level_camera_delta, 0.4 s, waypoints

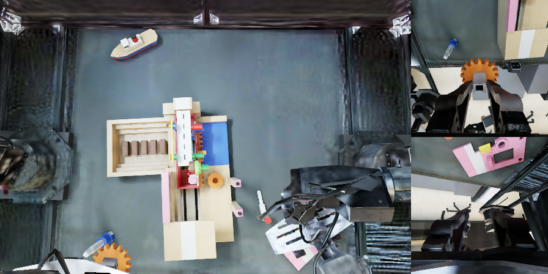R 215 510 -157, 35 71 -61, 91 -10 40, 33. L -165 415 -169, 0 97 -26, 100 -1 -3, 19. Camera 699, 0 99 12, 100 0 0

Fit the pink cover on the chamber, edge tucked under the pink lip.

R534530488493469509501 L552513524503464501481
